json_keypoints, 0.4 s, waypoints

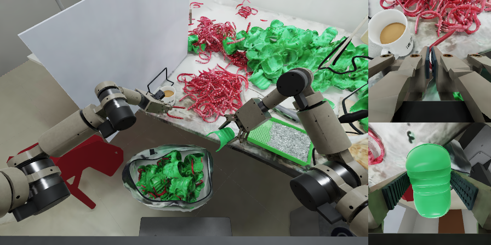R 499 -158 68, -8 49 -87, -90 -40 -15, 58. L 621 67 90, 44 -43 -79, -70 -72 0, 3. Base. Head 0 58. Camera 172 -2 672, 54 1 -84, 0 -100 -1
{"right": {"points": [508.1, -216.3, 172.3, 534.0, -142.0, 73.7, 463.7, -173.5, 62.2]}, "left": {"points": [567.8, 118.3, 185.0, 612.8, 58.9, 90.2, 628.6, 75.2, 90.3]}, "base": [0.0, 0.0, 0.000], "head": [0.000, 1.013]}

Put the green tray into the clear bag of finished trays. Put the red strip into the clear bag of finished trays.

{"right": {"points": [475.7, -175.0, 154.7, 498.2, -114.1, 52.1, 461.1, -113.3, 51.2]}, "left": {"points": [477.3, 95.3, 183.6, 524.2, 37.6, 88.8, 537.9, 52.1, 88.9]}, "head": [0.000, 1.011]}
